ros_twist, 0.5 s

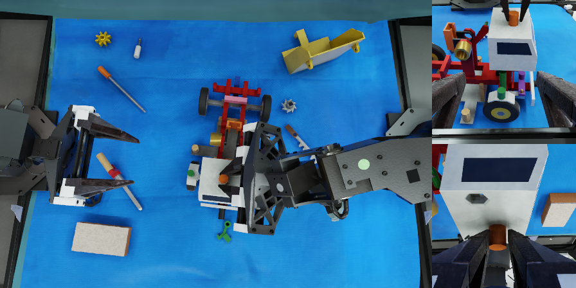R -83 -4 178, 6 50 -87, -99 11 -1, 15. L -56 153 198, -6 -99 -12, -100 6 2, 62. Camera -136 20 657, 23 -1 -97, 1 -100 1

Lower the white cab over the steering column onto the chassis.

right_twist: {linear: {x: 0.000, y: 0.000, z: -0.025}, angular: {x: 0.00, y: 0.00, z: 0.00}}
right_gripper: {position: 0.000}
left_twist: {linear: {x: 0.000, y: 0.000, z: 0.000}, angular: {x: 0.00, y: 0.00, z: 0.00}}
left_gripper: {position: 0.063}
